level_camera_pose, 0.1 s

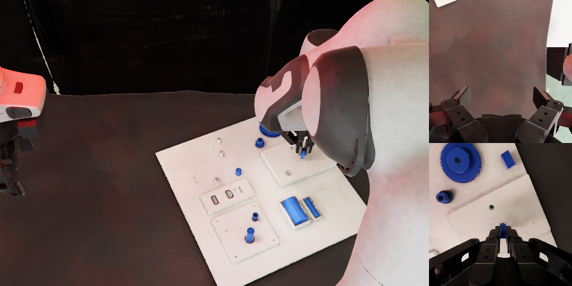R 206 894 645, 2 100 -1, 100 -2 -3, 9. L -324 672 440, 3 100 -3, 9 -3 -100, 85. Camera 961, 0 81 59, 100 0 0
R552724411502600499600498497009 L419668360503600497509497400085

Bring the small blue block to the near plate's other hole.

R551726412500600500600500498000
